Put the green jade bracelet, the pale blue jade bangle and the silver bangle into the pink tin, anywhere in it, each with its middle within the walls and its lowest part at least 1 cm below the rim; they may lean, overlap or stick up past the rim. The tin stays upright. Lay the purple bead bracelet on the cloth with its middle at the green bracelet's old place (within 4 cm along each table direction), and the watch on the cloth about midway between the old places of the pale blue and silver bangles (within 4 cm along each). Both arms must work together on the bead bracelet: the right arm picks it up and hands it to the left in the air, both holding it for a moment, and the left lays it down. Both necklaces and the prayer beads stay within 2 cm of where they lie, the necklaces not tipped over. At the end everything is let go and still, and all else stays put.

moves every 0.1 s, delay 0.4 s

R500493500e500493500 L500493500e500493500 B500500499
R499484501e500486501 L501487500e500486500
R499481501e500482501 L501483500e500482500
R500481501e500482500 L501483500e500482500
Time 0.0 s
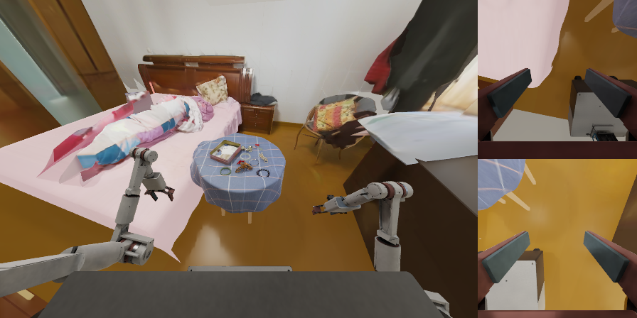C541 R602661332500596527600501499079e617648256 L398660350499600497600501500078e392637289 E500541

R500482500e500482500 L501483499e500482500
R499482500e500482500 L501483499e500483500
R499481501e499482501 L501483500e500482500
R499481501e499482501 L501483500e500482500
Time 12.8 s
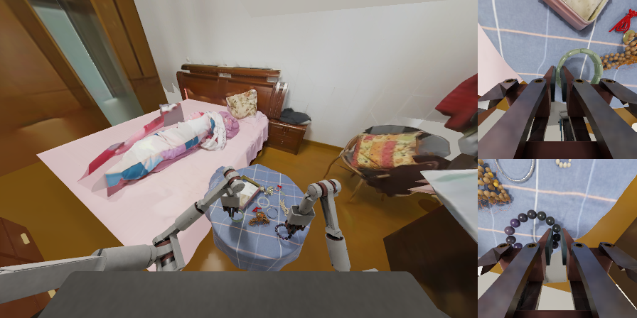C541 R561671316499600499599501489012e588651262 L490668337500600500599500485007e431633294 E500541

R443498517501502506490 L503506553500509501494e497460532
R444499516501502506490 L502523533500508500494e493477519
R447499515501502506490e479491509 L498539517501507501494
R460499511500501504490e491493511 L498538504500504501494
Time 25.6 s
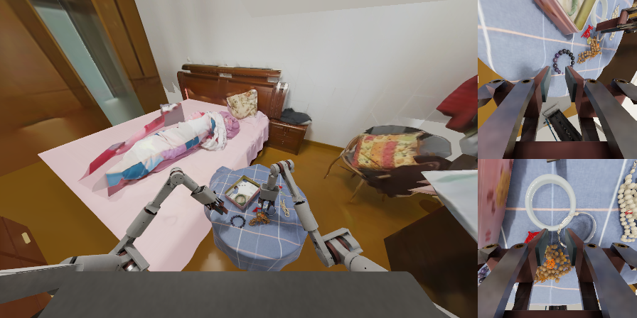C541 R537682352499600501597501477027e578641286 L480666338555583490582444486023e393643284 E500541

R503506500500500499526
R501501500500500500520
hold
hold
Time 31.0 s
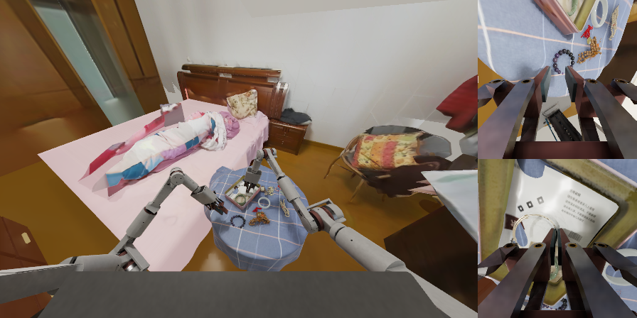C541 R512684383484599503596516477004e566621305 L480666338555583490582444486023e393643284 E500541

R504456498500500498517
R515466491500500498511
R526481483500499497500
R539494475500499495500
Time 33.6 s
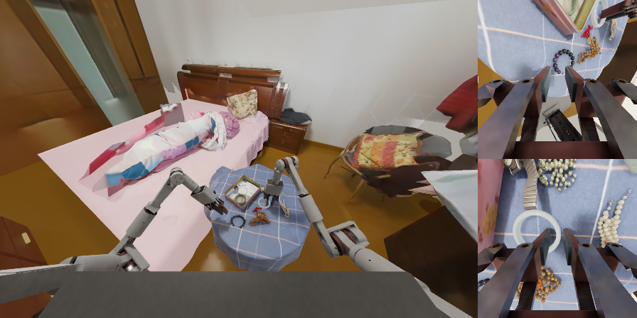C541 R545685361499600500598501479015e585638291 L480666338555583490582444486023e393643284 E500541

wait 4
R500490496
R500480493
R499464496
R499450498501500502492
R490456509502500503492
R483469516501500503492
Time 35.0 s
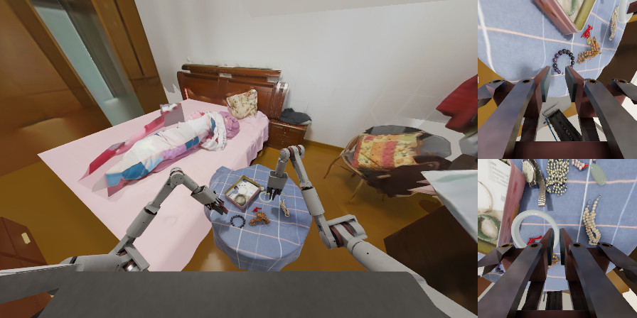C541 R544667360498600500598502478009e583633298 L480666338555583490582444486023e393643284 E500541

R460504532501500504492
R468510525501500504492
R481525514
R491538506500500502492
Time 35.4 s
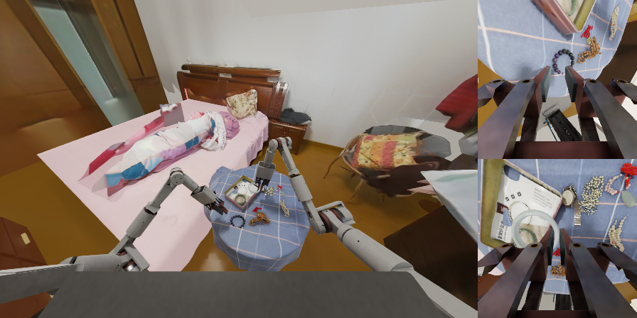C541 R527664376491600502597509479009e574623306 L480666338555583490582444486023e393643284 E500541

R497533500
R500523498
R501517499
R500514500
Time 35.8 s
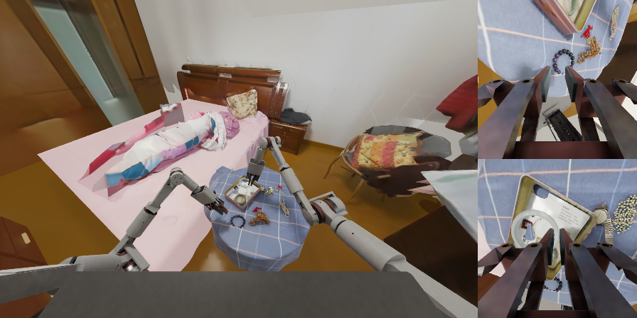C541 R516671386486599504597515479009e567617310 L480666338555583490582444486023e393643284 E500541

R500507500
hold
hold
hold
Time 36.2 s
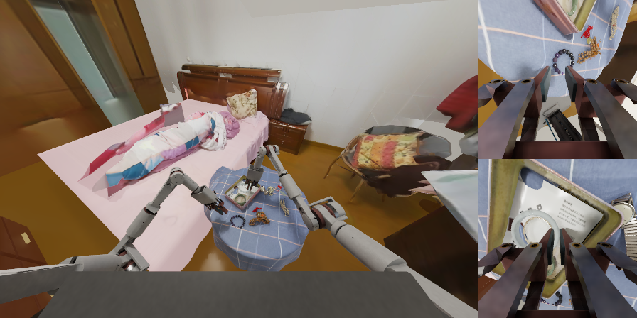C541 R515681385484599503596516479009e567620307 L480666338555583490582444486023e393643284 E500541

R500499500500500500514
R500498500500500500513
R500487500500500500511
R500476500
R503467500500500499500
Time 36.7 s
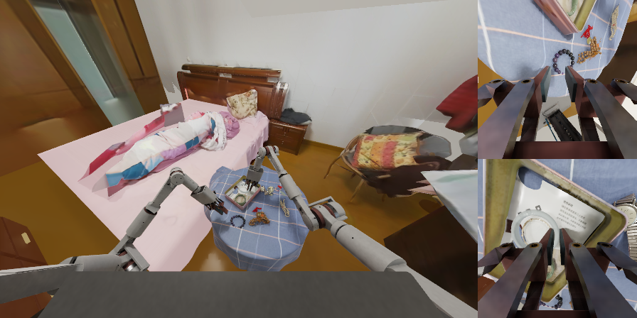C541 R515682385484599503596516479009e567620307 L480666338555583490582444486023e393643284 E500541

R507461499500501498500
R519470495500503497511
R530482491499503495511
R544496487498504493507
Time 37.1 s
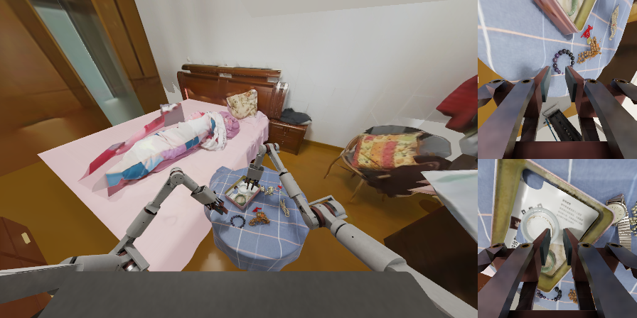C541 R516676384486599502597515479020e568619308 L480666338555583490582444486023e393643284 E500541

R553505483498506492500
R543512486499505493500
R528514491499503495500
R513508496
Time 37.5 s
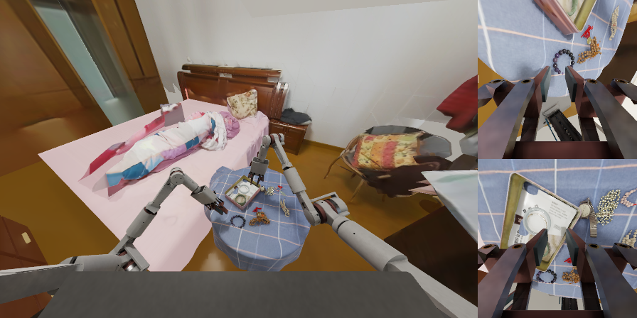C541 R525664381491600502597509476030e570618310 L480666338555583490582444486023e393643284 E500541

R503502499
hold
hold
R503511500500498500500
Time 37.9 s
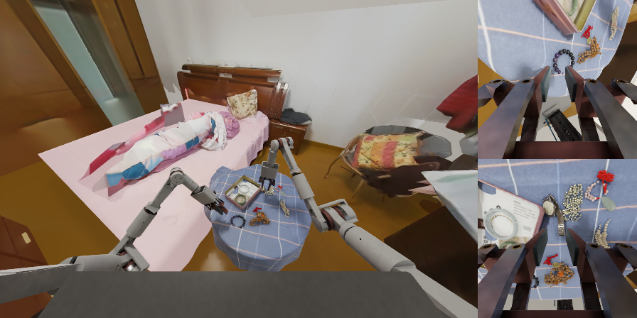C541 R540669376500600500596500470030e577623307 L480666338555583490582444486023e393643284 E500541

R506523500500496500500
R505528498500497500500
R503527498500498500500
R501521499
R501514499
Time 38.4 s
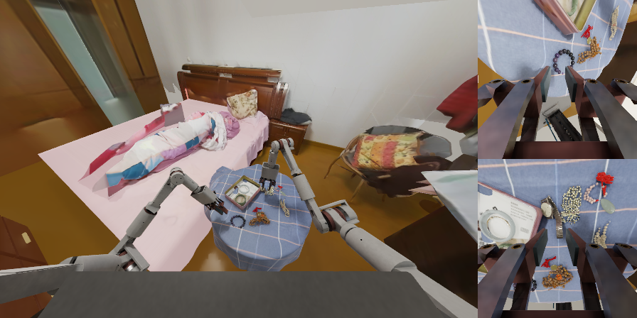C541 R541671377500600500596500472030e578625306 L480666338555583490582444486023e393643284 E500541

R500507500500500500470
R500502500500500500470
R500500500500500500481
R500500500500500500486
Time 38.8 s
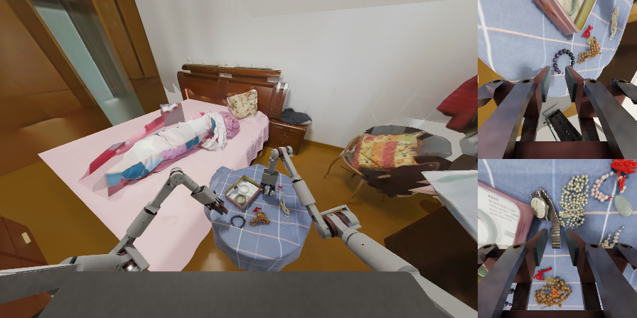C541 R542681376500600500597500475030e580628303 L480666338555583490582444486023e393643284 E500541

R500500499500500500486
R500500500500500500486
hold
hold
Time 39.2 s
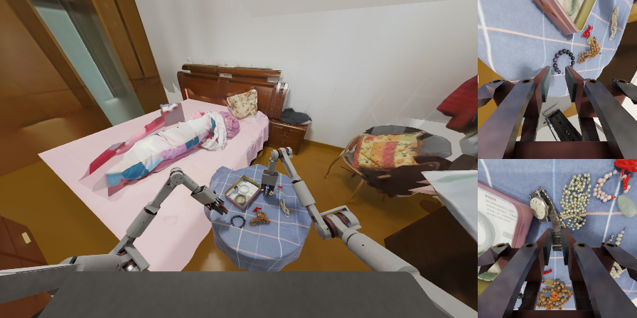C541 R542682377500600500597500475015e580628303 L480666338555583490582444486023e393643284 E500541

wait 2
R500488500
R500476500
R501468495500496500490
R501462490500492500490
R504474474501485500490
R506488460501479500490
R507498452500475500490
R508504450500475500490
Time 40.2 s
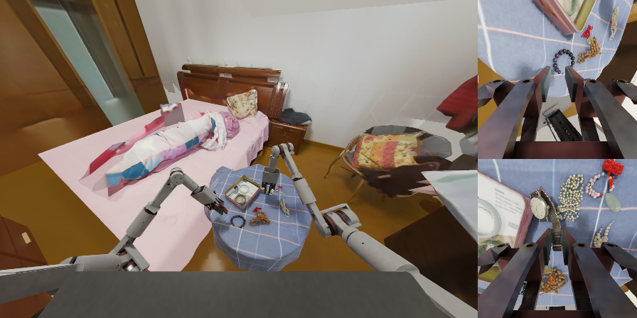C541 R542673373501600498598499479015e581628303 L480666338555583490582444486023e393643284 E500541

R507518462500482500490
R504530477500489500490
R503529488500494500490
R502524496
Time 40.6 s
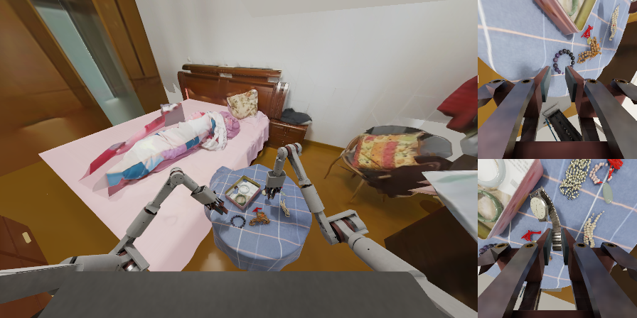C541 R544667357500600500599500512015e587633298 L480666338555583490582444486023e393643284 E500541

R501518499
R500514499e497504493
R500507499e496503495
R500502499
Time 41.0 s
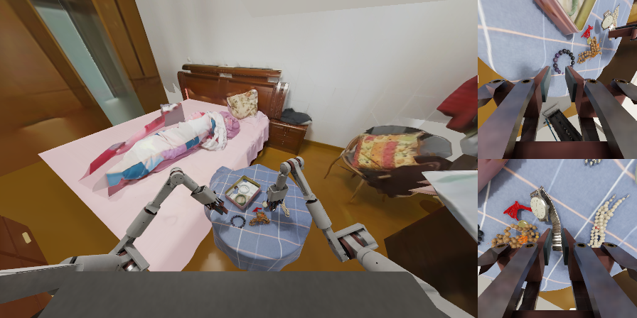C541 R546678348499600500596501527015e592640289 L480666338555583490582444486023e393643284 E500541

hold
hold
hold
R499499500500500500520
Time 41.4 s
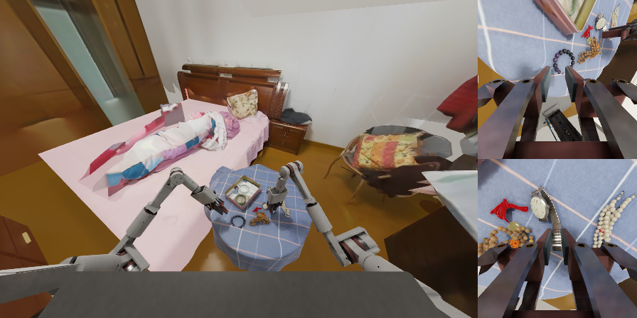C541 R547682348500600500596500527015e593642286 L480666338555583490582444486023e393643284 E500541

R500498500500500500520
R500488500500500500517
R500478500
R501464501
R503452500
R514456497
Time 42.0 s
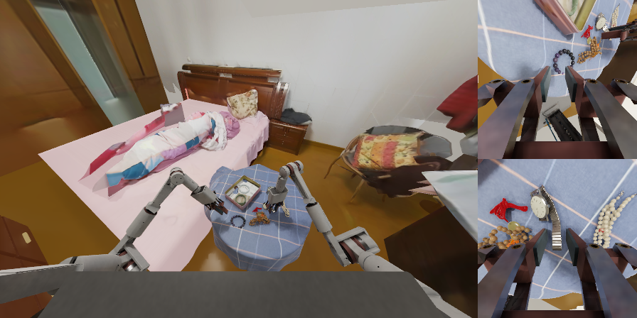C541 R547682347501600499596499527031e593641287 L480666338555583490582444486023e393643284 E500541

R524465493
R525478492
R523487494
R513494497
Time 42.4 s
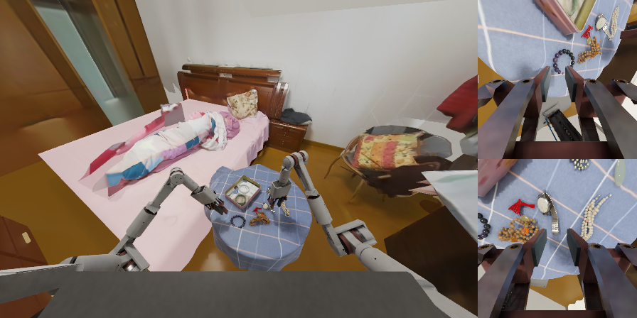C541 R549666347501600499596500527033e592637293 L480666338555583490582444486023e393643284 E500541

R504499499
hold
hold
hold
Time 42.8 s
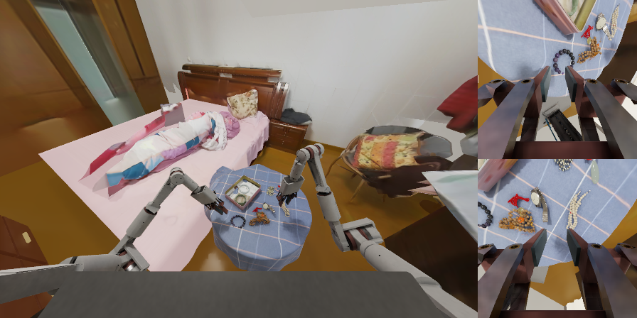C541 R557657344500600500596500527033e596636295 L480666338555583490582444486023e393643284 E500541

hold
hold
hold
hold
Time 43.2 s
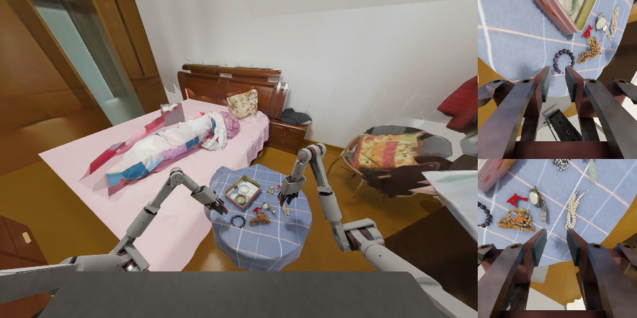C541 R558657344500600500596500527033e597636295 L480666338555583490582444486023e393643284 E500541

hold
hold
hold
hold
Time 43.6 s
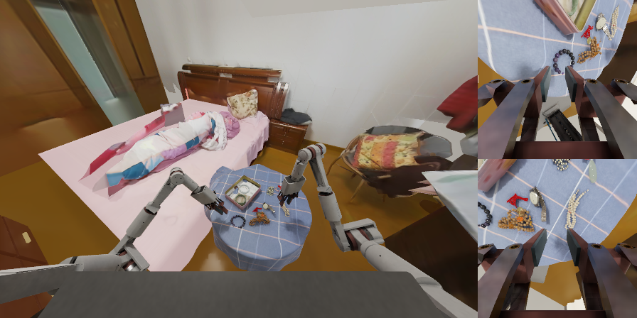C541 R558657344500600500596500527033e597636295 L480666338555583490582444486023e393643284 E500541

hold
hold
hold
hold
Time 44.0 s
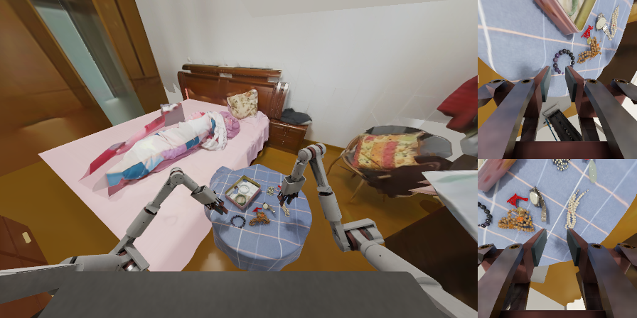C541 R558657344500600500596500527033e597636295 L480666338555583490582444486023e393643284 E500541

done
